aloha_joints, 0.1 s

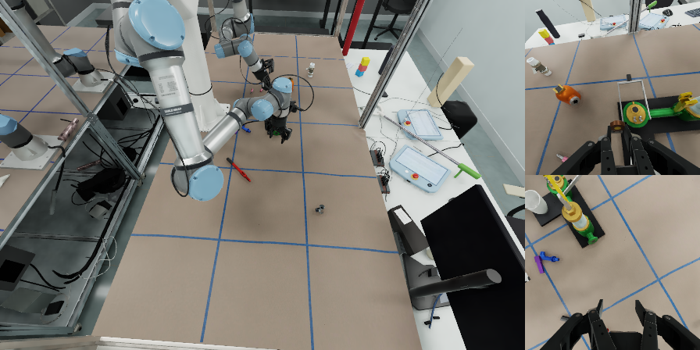R joints 46 -74 115 -98 120 -7, 443 -323 171, 0 0 -100, 86 -51 0, 66. L joints -17 -120 -115 -80 -71 -75, 396 143 136, 49 11 -86, -3 -99 -14, 27. Camera 402 -1118 1009, -2 56 -83, 100 6 1
[-0.288, -2.093, -2.005, -1.402, -1.233, -1.315, 0.31, 0.805, -1.283, 2.015, -1.702, 2.093, -0.121, 0.75]

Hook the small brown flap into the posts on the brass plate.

[-0.268, -2.100, -2.022, -1.418, -1.168, -1.362, 0.00, 0.805, -1.283, 2.015, -1.702, 2.093, -0.121, 0.75]
